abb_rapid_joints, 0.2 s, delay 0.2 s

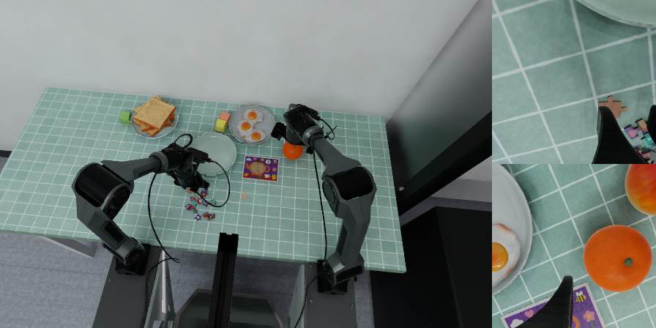R joints 24 113 -87 -13 60 53, 404 -168 100, 23 -10 -97, -40 -92 0, 99. L joints -29 96 -47 -1 45 -12, 236 170 30, 1 1 -100, -29 -96 -2, 31. Camera -153 -37 979, 46 3 -89, 9 -100 2
T_ROB_R: MoveAbsJ [24.2,112.5,-86.7,-13.5,60.4,53.1], vmax, fine, tool0;
T_ROB_R: g_MoveTo 98.6;
T_ROB_L: MoveAbsJ [-29.3,95.9,-47.3,-1.0,44.8,-11.7], vmax, fine, tool0;
T_ROB_L: g_MoveTo 30.8;

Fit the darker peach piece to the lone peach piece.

T_ROB_R: g_MoveTo 99.8;
T_ROB_L: MoveAbsJ [-28.6,95.9,-45.9,-1.9,43.0,-11.2], vmax, fine, tool0;
T_ROB_L: g_MoveTo 30.3;
